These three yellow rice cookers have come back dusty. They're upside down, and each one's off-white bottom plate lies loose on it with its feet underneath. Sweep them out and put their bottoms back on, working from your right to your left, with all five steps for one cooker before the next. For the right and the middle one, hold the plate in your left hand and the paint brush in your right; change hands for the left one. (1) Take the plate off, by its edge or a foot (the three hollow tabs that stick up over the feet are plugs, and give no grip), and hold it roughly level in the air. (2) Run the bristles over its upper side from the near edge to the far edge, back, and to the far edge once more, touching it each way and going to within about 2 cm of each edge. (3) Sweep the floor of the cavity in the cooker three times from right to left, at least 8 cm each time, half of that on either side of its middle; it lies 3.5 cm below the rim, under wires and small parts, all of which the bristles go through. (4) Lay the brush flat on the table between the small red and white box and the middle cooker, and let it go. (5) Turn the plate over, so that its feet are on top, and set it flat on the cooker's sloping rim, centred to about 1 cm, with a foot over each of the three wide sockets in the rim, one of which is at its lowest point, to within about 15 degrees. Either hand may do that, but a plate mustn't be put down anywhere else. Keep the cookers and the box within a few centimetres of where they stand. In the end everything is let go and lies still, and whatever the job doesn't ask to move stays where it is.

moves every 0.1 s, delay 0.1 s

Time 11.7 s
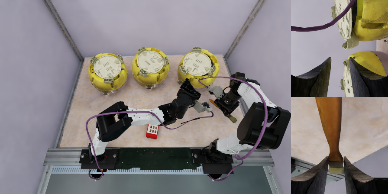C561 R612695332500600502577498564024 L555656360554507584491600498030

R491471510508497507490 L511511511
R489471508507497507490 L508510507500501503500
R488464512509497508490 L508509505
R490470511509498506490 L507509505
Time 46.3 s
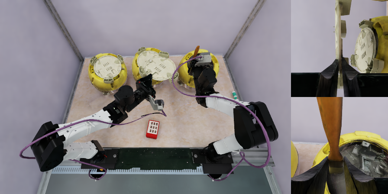C561 R566651394498491600600495502024 L508639357572502569499600499004

R501490500
R501491499
R501494499
R500497499
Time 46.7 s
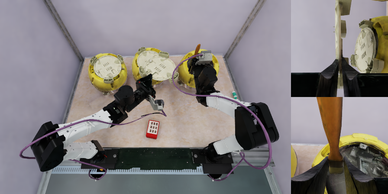C561 R567649395500491600600496500024 L508639357572502569499600499004

hold
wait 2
R503489500497499501490 L488496506500498500497
R506479500494500502490 L475492512500495500497
R508469498491499503490 L463487516501492500497
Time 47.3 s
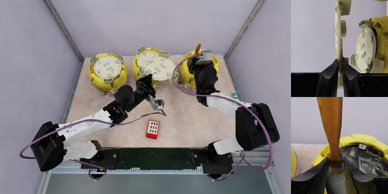C561 R567647394500492600600496500024 L507639358571502570499600499004

R510468495489500504490 L456482516501491499497
R510480494486499504490 L458479512501493499497
R507494493483498503490 L460479510501494499497
R504503493482497502490 L460481511500494500497
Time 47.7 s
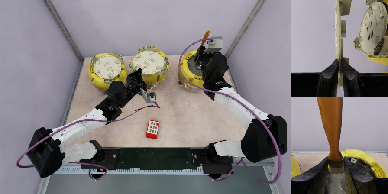C561 R571630393502493600600499498024 L494636364563501578499600499004

R503505492482497502490 L462481510500495500497
R494510485482495500490 L461477510501495499497
R485514479483493497490 L461472510502495499497
R479519475483491496490 L463470509502495498497
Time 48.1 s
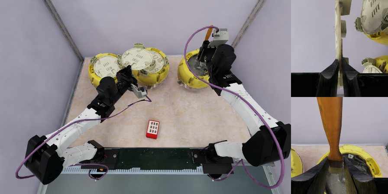C561 R572626391501505600600499499024 L481634369555503584498600497004

R473525474483489494490 L462469508502494499497
R468528474482487492490 L462470508502494499497
R469530474483487491490 L463472507501495499497
R467533473482486489490 L464472507501495499497
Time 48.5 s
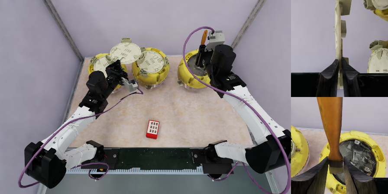C561 R566630383494519598600496507024 L468629374546503589499600498004

R467534472482485488490 L466473506501495499497
R471530476484487489490 L473475503502497499497
R471531475485486489490 L477478502502498499497
R471534475485486489490 L480481501501498499497
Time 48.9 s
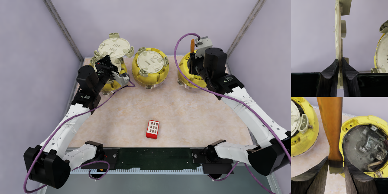C561 R557637375485534593597489520024 L456625378539503592499600498004

R473533477486487489490 L484481500
R472534476485486489490 L491482499
R472536476484486488490 L497485498
R474535479485487489490 L501488497
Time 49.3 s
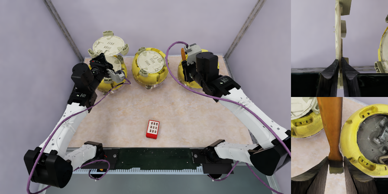C561 R549643368478546586593484533024 L451623379536503593499600498004

R472541478484486487490 L501489497
R472545477483485486490 L500488497
R475540479485486487490 L500487497
R474541478485486487490 L500488498
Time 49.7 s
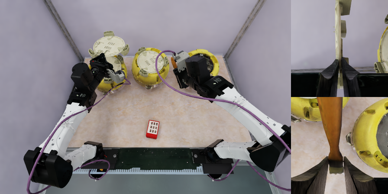C561 R541651361473558576586480546024 L451623379537503593499600497004

R475541477484486486490 L500491498
R477537480486487487490 L500496498
R476540479485487486490 L499499498
R477543477484487485490 L499499498
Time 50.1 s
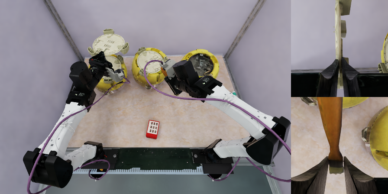C561 R534659356471570566577477559024 L452620379538502592499600498004

R480538479485488486490 L499498498
R480542478484487485490
R481543476483487484490
R484538479485489486490
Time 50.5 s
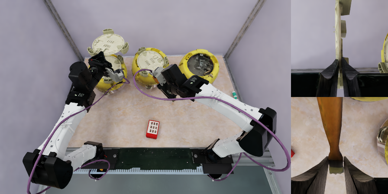C561 R527667351473580554568476569024 L451620378538502593500600498004

R482542478484488484490
R484545477482488483490
R487538481485490485490
R488543480482490484490
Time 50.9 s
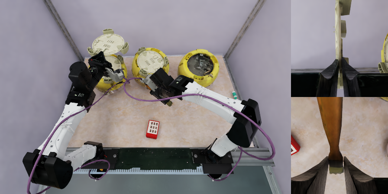C561 R520676347478588542558477578024 L451620378538501593500600498004

R489546479480490482490
R492537483483492485490
R493545484480492483490
R498546483478493482490
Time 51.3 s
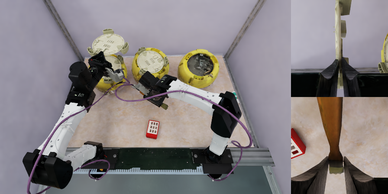C561 R515686345486595529550481585024 L451620378538501593500600498004

R499538487481494485490
R503540487480496486490
R510537486481497486490
R508533490482498488490
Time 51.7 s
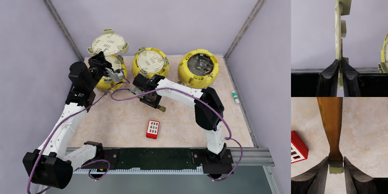C561 R512695345496599516545488588024 L451620378538501593500600498004

R509530490484498489490
R512528489485499490490
R514524489487500492490
R514522490488500493490
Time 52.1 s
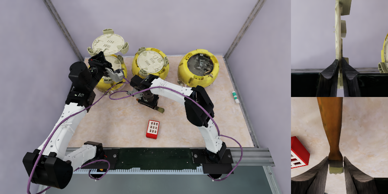C561 R510700345500600508543493590024 L451620378538501593500600498004

R513522490489500493490
R512523491489499493490
R512523491489499493490
R512522490490500493490
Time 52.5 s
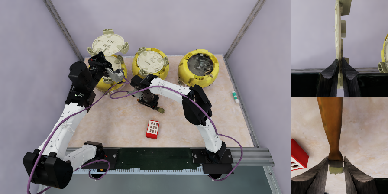C561 R510703346501600505544495590024 L451620378538501593500600498004

R512519490490500494490
R512516489491500494490
R511514489492500495490
R511513489492499495490
